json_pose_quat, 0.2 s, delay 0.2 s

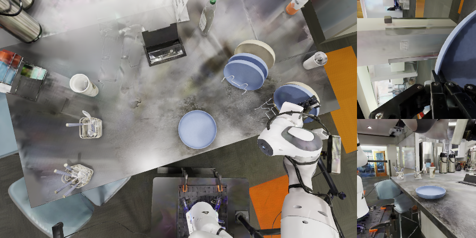R 613 -399 292, 58 -78 -25, -14 21 -97, 4. Camera 450 206 988, 10 -6 -99, 2 -100 6
{"arm": {"position": [0.613, -0.399, 0.292], "rotation": [0.196, -0.245, 0.753, -0.579], "gripper": 0.004}}

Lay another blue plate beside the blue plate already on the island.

{"arm": {"position": [0.597, -0.381, 0.358], "rotation": [0.182, -0.203, 0.797, -0.540], "gripper": 0.000}}
